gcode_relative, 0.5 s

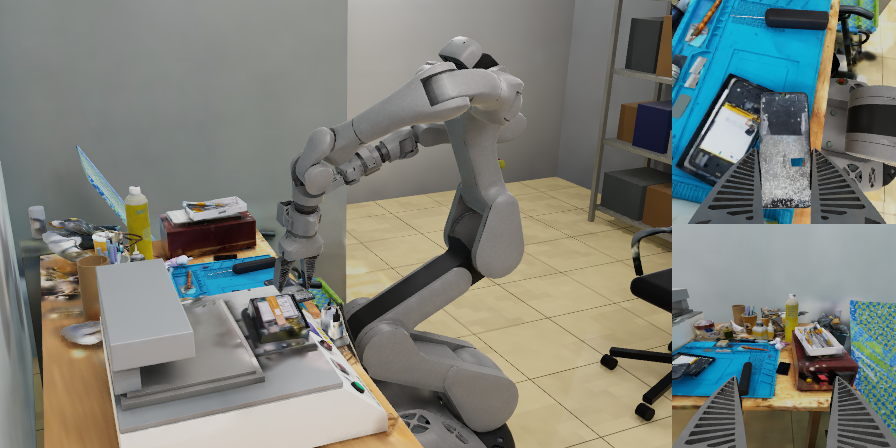R 356 -252 178, 93 1 -35, 1 -100 0, 119. L 515 140 61, 6 -29 -95, -98 -21 0, 67. Camera 952 1694 814, -31 -89 -34, -94 33 0

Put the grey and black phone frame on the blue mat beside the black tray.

T2 G91 G1 X-1.0 Y13.8 Z-12.1 A-0.1 B0.0 C-17.1 S61.8
